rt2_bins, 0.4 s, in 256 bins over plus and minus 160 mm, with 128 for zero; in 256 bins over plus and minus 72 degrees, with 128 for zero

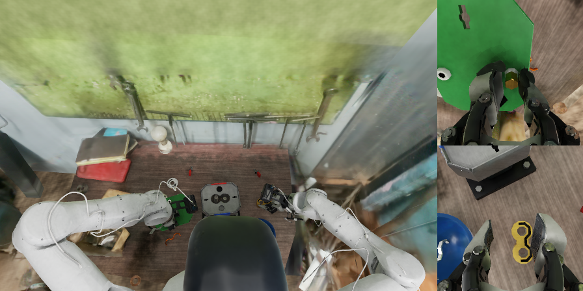R 419 -193 107, 25 70 -66, 94 -34 -1, 50. L 319 183 125, 6 -14 -99, -94 -34 -1, 15. Camera 78 20 1211, 49 -1 -87, 1 -100 2

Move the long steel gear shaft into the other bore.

0 130 170 143 113 134 127 183 141 135 126 129 128 147 255
